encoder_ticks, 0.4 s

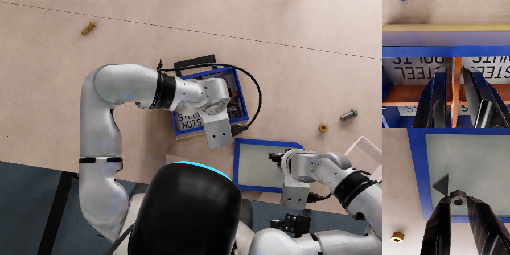R joints -76 -81 89 -24 -48 -39 44, 202 -169 20, 12 3 -99, -25 97 0, 17. L joints -100 38 -101 -9 -10 17 -63, 249 30 55, -1 0 -100, -51 86 1, 16. Camera 56 7 920, 17 6 -98, 30 -95 0
1186,1131,3061,1771,1504,1605,2545,17,906,2483,903,1950,1933,2245,1331,16

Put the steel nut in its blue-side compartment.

1180,1129,3059,1768,1513,1600,2550,0,849,2601,959,1860,1866,2310,1308,16
